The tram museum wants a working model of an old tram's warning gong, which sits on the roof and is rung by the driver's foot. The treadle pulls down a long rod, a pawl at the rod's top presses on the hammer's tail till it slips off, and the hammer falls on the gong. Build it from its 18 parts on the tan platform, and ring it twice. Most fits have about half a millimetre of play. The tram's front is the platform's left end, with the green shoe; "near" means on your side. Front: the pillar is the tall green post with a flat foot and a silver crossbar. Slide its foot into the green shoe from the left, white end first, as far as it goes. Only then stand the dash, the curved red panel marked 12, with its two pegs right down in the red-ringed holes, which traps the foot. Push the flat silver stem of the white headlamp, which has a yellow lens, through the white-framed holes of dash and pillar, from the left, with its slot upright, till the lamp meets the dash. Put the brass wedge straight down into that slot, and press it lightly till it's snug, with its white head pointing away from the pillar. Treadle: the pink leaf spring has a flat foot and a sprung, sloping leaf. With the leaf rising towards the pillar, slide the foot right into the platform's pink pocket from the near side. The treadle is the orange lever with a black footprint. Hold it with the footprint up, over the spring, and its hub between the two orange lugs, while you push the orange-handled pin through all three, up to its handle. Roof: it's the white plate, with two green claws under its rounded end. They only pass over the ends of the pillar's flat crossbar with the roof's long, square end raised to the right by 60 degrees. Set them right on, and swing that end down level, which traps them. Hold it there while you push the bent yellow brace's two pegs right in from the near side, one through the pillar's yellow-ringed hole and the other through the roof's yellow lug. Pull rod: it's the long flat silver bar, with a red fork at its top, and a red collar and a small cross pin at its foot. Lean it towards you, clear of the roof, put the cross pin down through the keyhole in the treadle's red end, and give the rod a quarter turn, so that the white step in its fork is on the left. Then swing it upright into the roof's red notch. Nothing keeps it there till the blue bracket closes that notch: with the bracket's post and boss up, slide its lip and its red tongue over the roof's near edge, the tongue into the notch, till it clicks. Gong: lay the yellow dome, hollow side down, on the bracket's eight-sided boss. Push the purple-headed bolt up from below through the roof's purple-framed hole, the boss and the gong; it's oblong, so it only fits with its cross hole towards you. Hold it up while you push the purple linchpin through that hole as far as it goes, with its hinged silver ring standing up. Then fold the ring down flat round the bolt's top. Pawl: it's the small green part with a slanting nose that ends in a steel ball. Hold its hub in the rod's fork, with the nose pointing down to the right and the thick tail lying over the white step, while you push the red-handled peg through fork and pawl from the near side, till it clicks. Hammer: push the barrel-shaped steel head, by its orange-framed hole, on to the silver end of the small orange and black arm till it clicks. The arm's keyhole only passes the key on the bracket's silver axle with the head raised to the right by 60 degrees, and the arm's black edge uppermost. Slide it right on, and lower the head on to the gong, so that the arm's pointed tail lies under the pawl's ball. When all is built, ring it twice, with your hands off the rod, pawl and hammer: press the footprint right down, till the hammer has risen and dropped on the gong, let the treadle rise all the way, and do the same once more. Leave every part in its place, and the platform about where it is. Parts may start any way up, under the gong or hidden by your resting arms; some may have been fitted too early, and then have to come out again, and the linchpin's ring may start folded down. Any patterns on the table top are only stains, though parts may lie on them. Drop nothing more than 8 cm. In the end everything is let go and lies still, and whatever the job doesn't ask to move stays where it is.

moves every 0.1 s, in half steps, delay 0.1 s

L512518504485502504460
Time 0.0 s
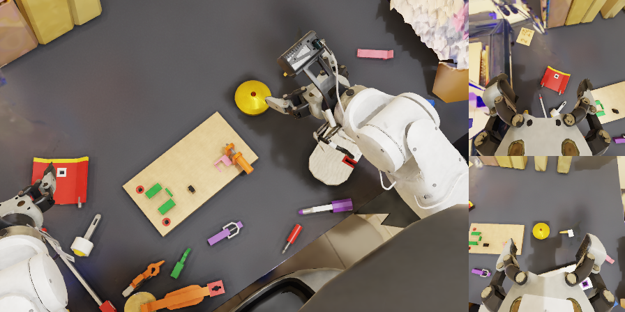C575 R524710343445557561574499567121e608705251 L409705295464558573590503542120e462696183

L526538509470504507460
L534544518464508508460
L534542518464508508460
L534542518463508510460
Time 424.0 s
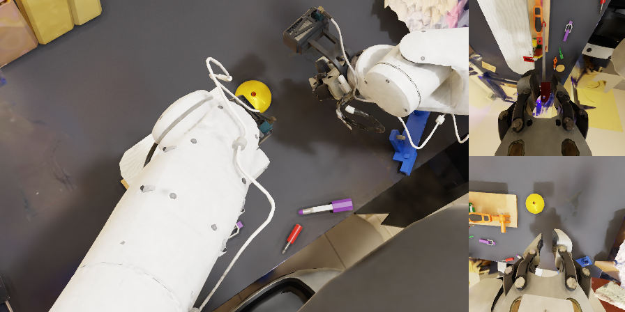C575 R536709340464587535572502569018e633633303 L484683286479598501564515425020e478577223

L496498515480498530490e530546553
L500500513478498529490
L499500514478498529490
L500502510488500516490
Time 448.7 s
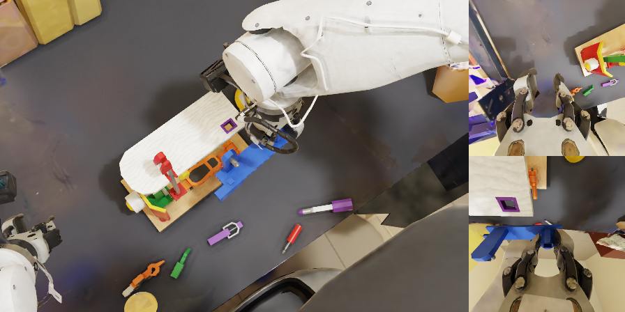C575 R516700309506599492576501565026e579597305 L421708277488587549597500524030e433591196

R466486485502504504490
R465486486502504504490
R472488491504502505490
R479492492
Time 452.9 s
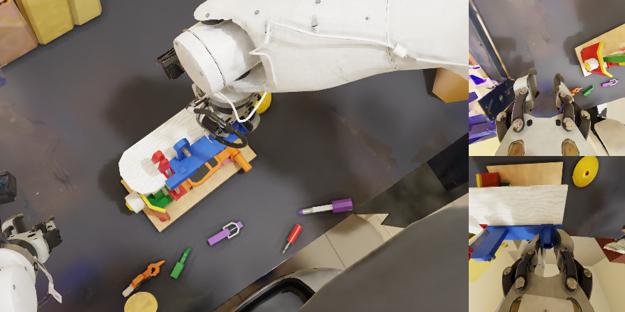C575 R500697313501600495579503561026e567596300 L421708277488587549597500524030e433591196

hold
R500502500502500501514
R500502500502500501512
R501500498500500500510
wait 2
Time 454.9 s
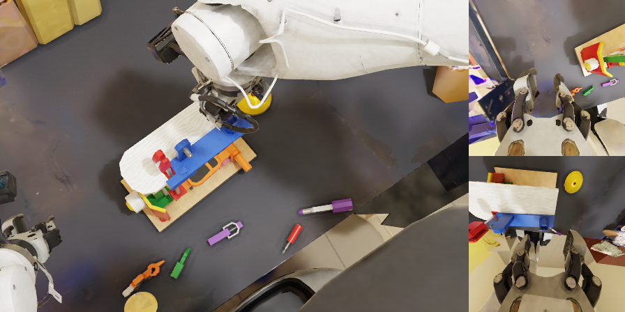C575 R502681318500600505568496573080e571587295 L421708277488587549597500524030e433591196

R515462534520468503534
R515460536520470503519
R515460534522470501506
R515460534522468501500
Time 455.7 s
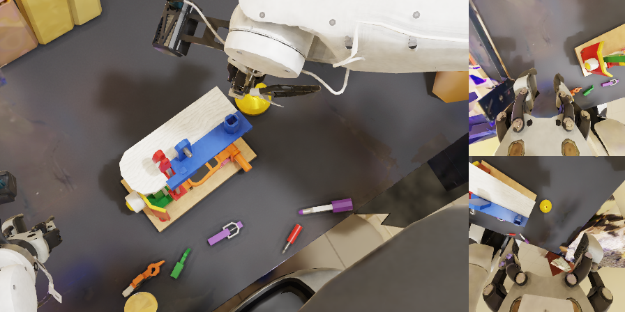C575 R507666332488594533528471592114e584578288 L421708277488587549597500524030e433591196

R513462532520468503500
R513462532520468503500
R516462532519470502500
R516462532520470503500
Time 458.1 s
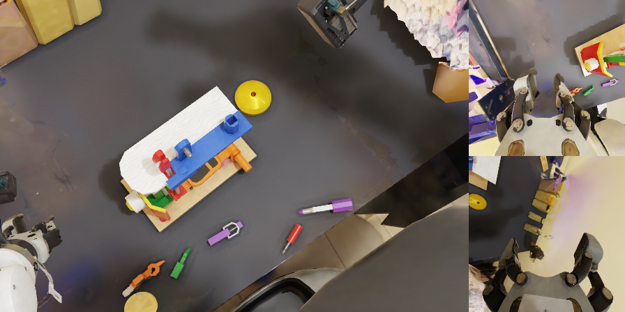C575 R509634347420559514442419513114e625593292 L421708277488587549597500524030e433591196

R484524475509466494500
R484528478512466494500
R486532479514466491500
R488536483514468491500
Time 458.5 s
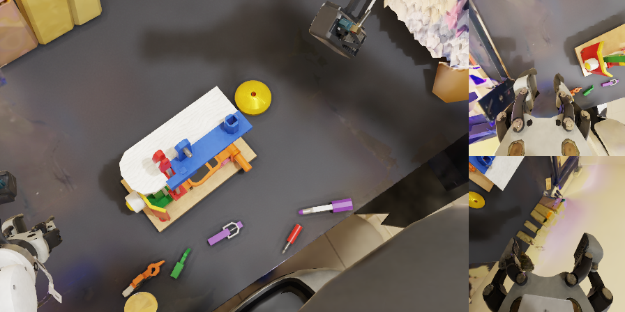C575 R506639342421562499439422490114e620593295 L421708277488587549597500524030e433591196

R486536482516468492500e471504518
R488538483517468490500
R486536482517466490500
R486536482514466491500
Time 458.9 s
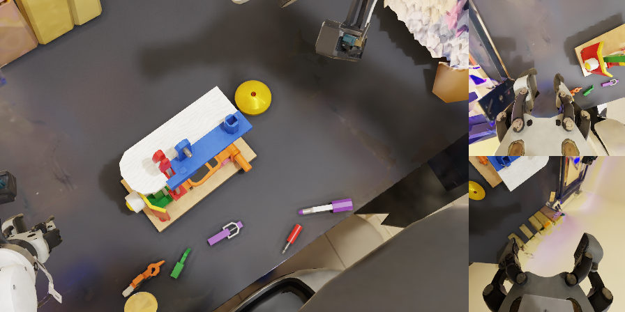C575 R504645338427567488440428465114e614593298 L421708277488587549597500524030e433591196

R488538483514468491500
R488538483517468490500
R487536480517466490500
R487536480517466490500
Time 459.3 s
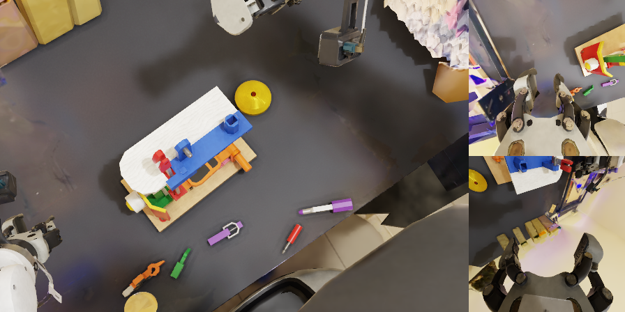C575 R501652334435573480447437443114e606592300 L421708277488587549597500524030e433591196

R487536480517466490500
R487536480514466491500
R486536482514468491500
R488536483517468490500
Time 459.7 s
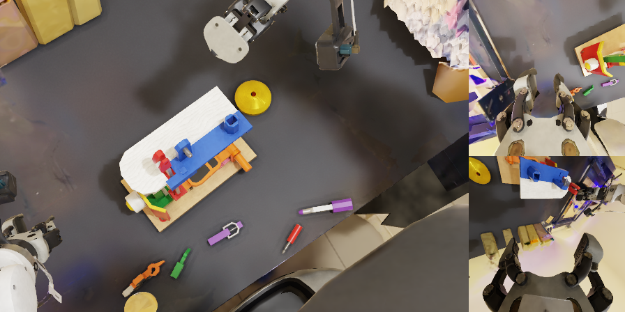C575 R499658331444579475458447426114e599592302 L421708277488587549597500524030e433591196

R487536480517466490500
R487536480516466492500
R487536480516466492500
R489536482517468490500
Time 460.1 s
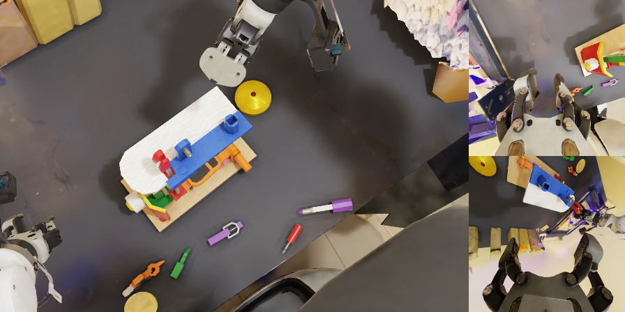C575 R496666327457586473478461411114e590592303 L421708277488587549597500524030e433591196

R487536480517468490500
R486534479516466492500
R486534482516466492500
R486536482517466490500
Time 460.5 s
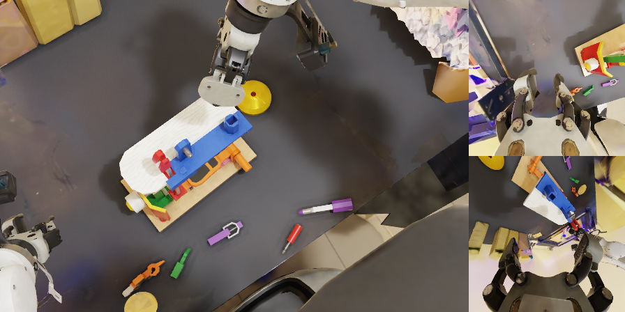C575 R494672323469592476499474404114e581593302 L421708277488587549597500524030e433591196

R487536480517466490500
R486534479516466492500
R487534480516466492500
R487534480517466490500
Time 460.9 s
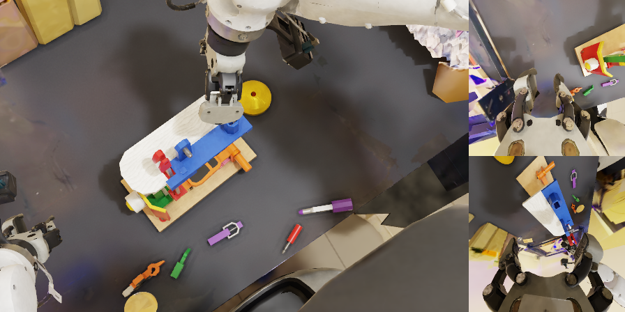C575 R491679320480596481521486403114e573593301 L421708277488587549597500524030e433591196

R486534479517468490500
R486534479516466492500
R491522486509480494500
R492520487506484495500
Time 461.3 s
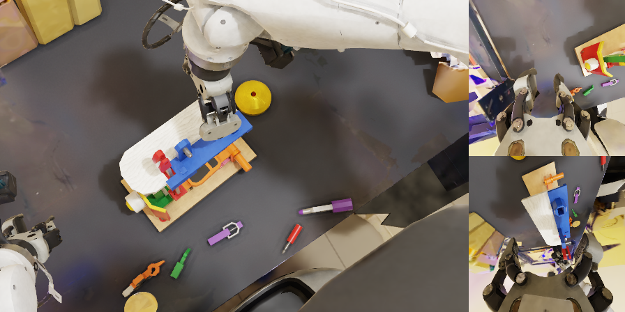C575 R489685317488599488540494409114e566594299 L421708277488587549597500524030e433591196

R493522490509480494500
R491524486509478494500
R496514489505488496500
R497512490504490498500e497512508
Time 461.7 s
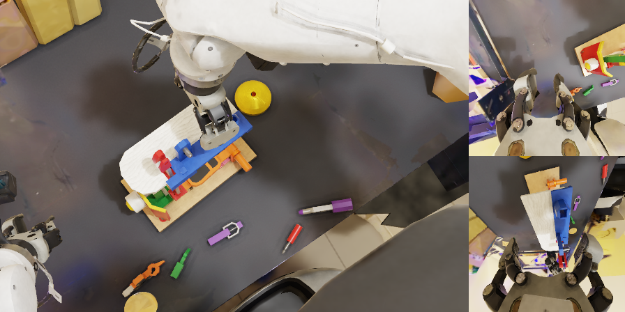C575 R487688315493599493551498414114e563595298 L421708277488587549597500524030e433591196

R498512493505488496500e498514509
R496514489505488496500
R494514491505488496500
R494514491505488496500
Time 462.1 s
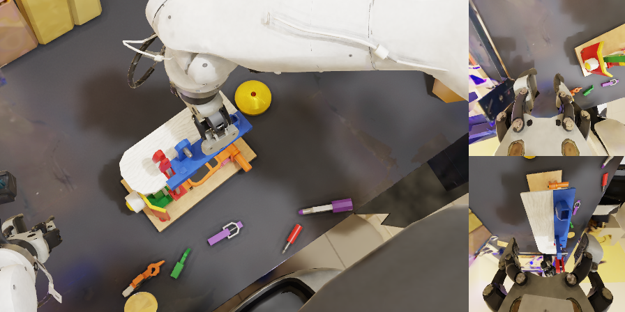C575 R487690314495600497558501418114e562596298 L421708277488587549597500524030e433591196

R496512492504490498500
R498506493
R501504496
hold
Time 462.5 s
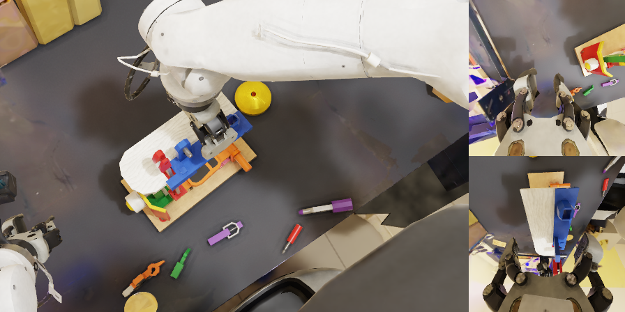C575 R486691313496600499561502421114e560597298 L421708277488587549597500524030e433591196

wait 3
R500520497
R500532497
R502536497
R500528500
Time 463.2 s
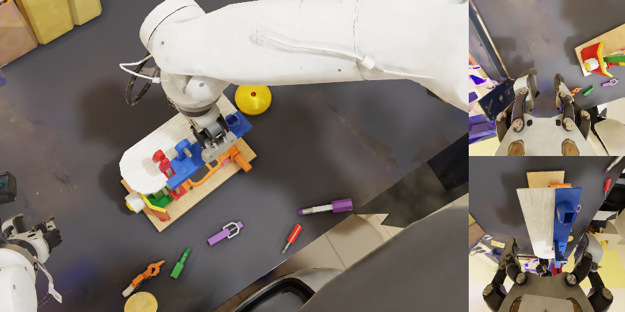C575 R486696313496600499562502421114e559599299 L421708277488587549597500524030e433591196

R500518500
R500514500
R499514502
R502516501e488500493
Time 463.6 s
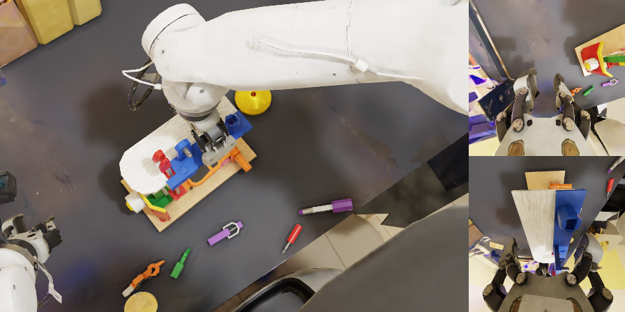C575 R486699312496600499562502421114e558600299 L421708277488587549597500524030e433591196

R502516501e487498490
R502510504
R502502501500500500460
R503496500500500500460
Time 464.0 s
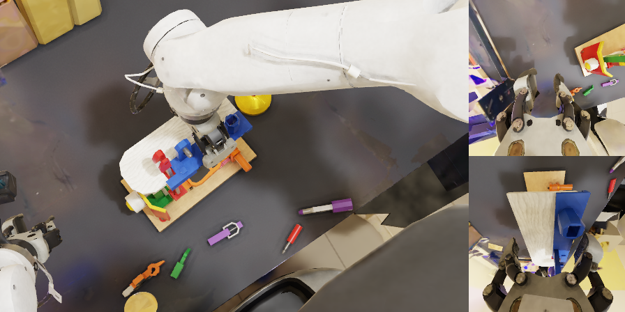C575 R486702312496600499562501421103e557600298 L421708277488587549597500524030e433591196

R502496501500500500460
R503498500498500499460
R503500500498500499460
R503500502501500498460
